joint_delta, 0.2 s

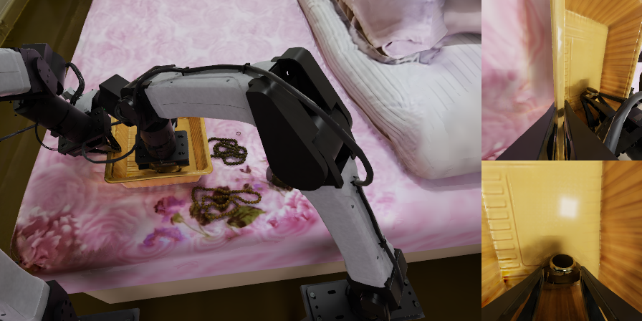R joints 50 131 105 -56 10 49, 324 96 40, 22 0 -97, 2 -100 0, 54. L joints 4 100 67 -47 23 -5, 346 206 79, 18 -39 -90, 7 -91 40, 11. Camera -69 21 561, 59 -14 -79, -14 -99 7

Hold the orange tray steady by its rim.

R504513520495516512496 L500500500500500500496
